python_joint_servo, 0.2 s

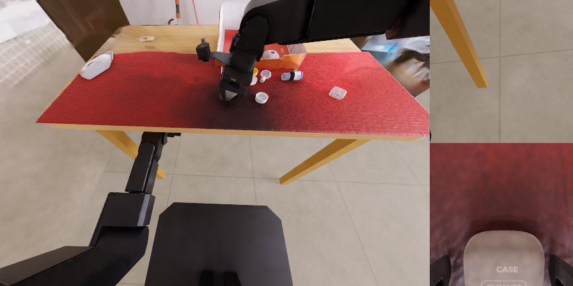R joints -99 22 108 -95 -95 8 62, 544 -7 16, 4 21 -98, 98 -18 0, 68. L joints 7 -8 -1 87 0 -1 -33, 618 257 -210, 87 6 -50, -2 -99 -15, 99. Torso joints 200. Base. Camera 219 23 286, 50 2 -86, 4 -100 0
right.servo_j([-1.727, 0.379, 1.886, -1.657, -1.664, 0.144, 1.083])
right.gripper.move(0.068)
left.servo_j([0.116, -0.141, -0.017, 1.514, -0.005, -0.016, -0.581])
left.gripper.move(0.099)
torso.move(0.200)
base.move(0.000, 0.000, 0.000)

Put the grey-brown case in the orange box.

right.servo_j([-1.727, 0.379, 1.886, -1.656, -1.662, 0.150, 1.083])
right.gripper.move(0.038)
